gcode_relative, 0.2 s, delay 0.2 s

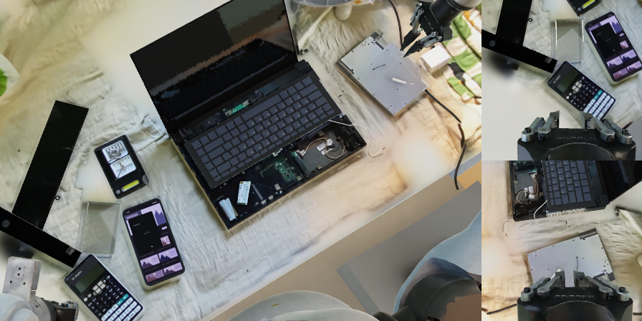R 406 -593 112, 6 33 -94, 98 -17 0, 14. L 334 224 139, 14 -11 -99, -64 -77 0, 31. Camera 101 11 1225, 25 -17 -95, -55 -83 0

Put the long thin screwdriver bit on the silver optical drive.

T1 G91 G1 X-0.3 Y0.2 Z0.7 A0.1 B-0.2 C-0.1 S13.9
T2 G91 G1 X0.0 Y0.0 Z0.0 A0.0 B0.0 C0.0 S31.6
